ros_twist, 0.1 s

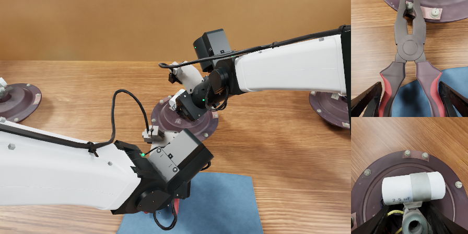R 438 -7 87, 42 44 -80, 75 -66 3, 39. L 268 38 43, 59 0 -81, -5 -100 -4, 69. Camera 1 -1 531, 67 3 -74, 3 -100 -1

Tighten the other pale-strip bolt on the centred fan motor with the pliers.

right_twist: {linear: {x: 0.000, y: 0.000, z: 0.000}, angular: {x: 0.00, y: 0.00, z: 0.00}}
right_gripper: {position: 0.028}
left_twist: {linear: {x: 0.017, y: 0.083, z: 0.019}, angular: {x: 0.03, y: 0.19, z: -0.86}}
left_gripper: {position: 0.062}
